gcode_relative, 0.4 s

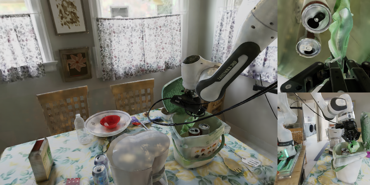R 505 -238 236, 7 -34 -94, 99 -6 9, 11. Camera 169 551 710, 62 -69 -37, -76 -65 -7

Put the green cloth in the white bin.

G91 G1 X2.3 Y-4.1 Z-27.5 A0.0 B0.0 C0.0 S0.3
